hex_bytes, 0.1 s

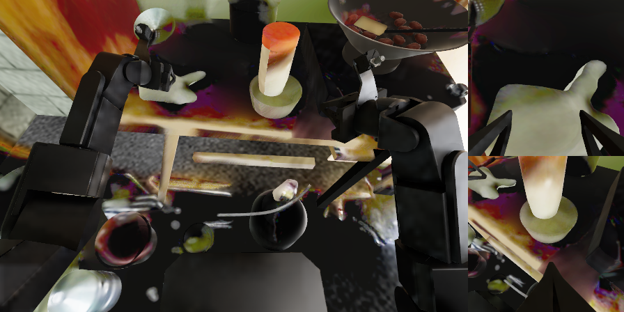R 189 328 306, -41 54 74, 88 0 48, 0. L -212 401 499, 22 68 70, 95 0 -30, 72. Base. Camera 455, -1 87 50, 100 1 0

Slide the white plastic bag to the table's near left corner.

800800800800800800FFF7D27ED7F68097F580145A800800800
